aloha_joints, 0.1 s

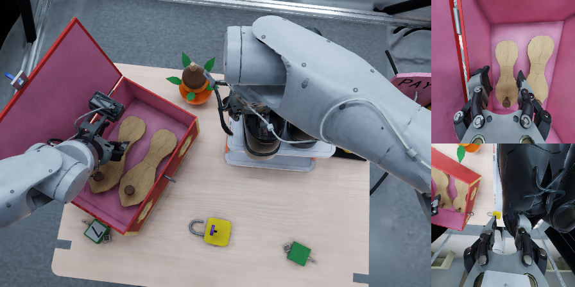R joints 20 -78 -20 -72 29 49 72, 460 -36 267, -1 0 -100, 12 -99 0, 35. L joints 34 -24 -8 -111 22 27 -36, 418 269 116, 50 -10 -86, -36 -93 -10, 53. Camera 230 0 943, 24 3 -97, 12 -99 0
[0.585, -0.420, -0.134, -1.938, 0.384, 0.471, -0.628, 0.44, 0.351, -1.367, -0.350, -1.252, 0.514, 0.863, 1.254, 0.29]

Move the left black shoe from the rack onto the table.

[0.585, -0.420, -0.134, -1.938, 0.384, 0.471, -0.628, 0.44, 0.354, -1.377, -0.391, -1.250, 0.577, 0.848, 1.204, 0.28]
